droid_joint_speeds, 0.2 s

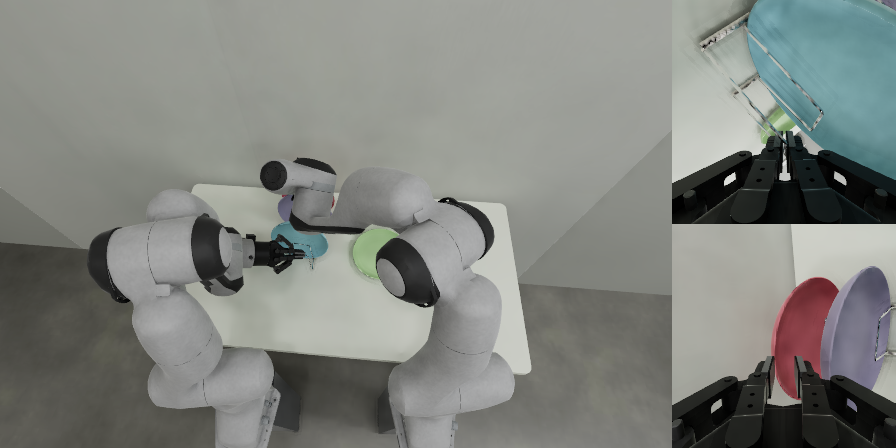R joints 9 21 28 -110 -60 141 133, 602 108 230, 57 -9 -81, -80 14 -58, 19. L joints 6 12 2 -151 -87 117 -21, 408 123 98, 22 -87 -45, 78 -12 61, 3. Camera -115 -35 1181, 51 3 -86, 3 -100 -2

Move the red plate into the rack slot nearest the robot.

[0.01, 0.23, -0.07, 0.23, -0.07, 0.01, -0.06, 0.77, 0.00, 0.00, 0.00, 0.00, 0.00, 0.00, 0.00, 1.00]
